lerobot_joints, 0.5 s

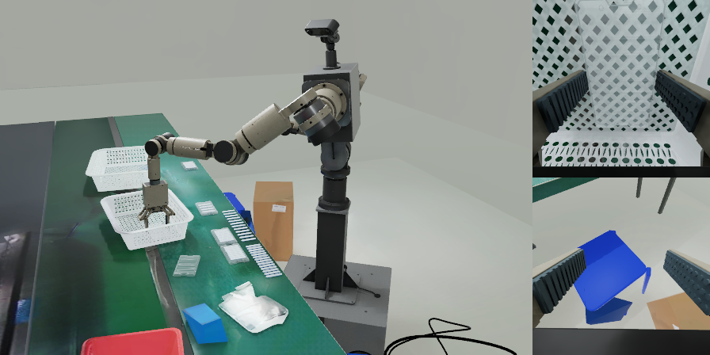R joints 118 -88 69 83 -10 -58 -153, 581 -436 14, 76 -2 -65, -3 -100 -1, 76. L joints -147 -81 109 -40 -19 89 43, 582 539 17, 2 1 -100, -75 -67 -2, 66. Base. Head 50 48. Camera -247 2048 832, 25 -91 -34, -96 -27 0
{"right_j1.pos": 118.4, "right_j2.pos": -88.4, "right_j3.pos": 69.3, "right_j4.pos": 83.2, "right_j5.pos": -10.1, "right_j6.pos": -58.5, "right_j7.pos": -153.4, "right_grip.pos": 100, "left_j1.pos": -147.3, "left_j2.pos": -81.4, "left_j3.pos": 108.7, "left_j4.pos": -40.5, "left_j5.pos": -19.3, "left_j6.pos": 88.5, "left_j7.pos": 42.9, "left_grip.pos": 87, "forward.pos": 0.0, "left.pos": 0.0, "turn_left.pos": 0.0, "pan.pos": 50.2, "tilt.pos": 48.1}

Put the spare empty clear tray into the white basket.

{"right_j1.pos": 118.4, "right_j2.pos": -88.4, "right_j3.pos": 69.3, "right_j4.pos": 83.2, "right_j5.pos": -10.1, "right_j6.pos": -58.5, "right_j7.pos": -153.4, "right_grip.pos": 100, "left_j1.pos": -147.0, "left_j2.pos": -81.4, "left_j3.pos": 108.7, "left_j4.pos": -40.9, "left_j5.pos": -19.2, "left_j6.pos": 88.6, "left_j7.pos": 42.8, "left_grip.pos": 100, "forward.pos": -0.1, "left.pos": 0.2, "turn_left.pos": 0.0, "pan.pos": 50.2, "tilt.pos": 48.1}
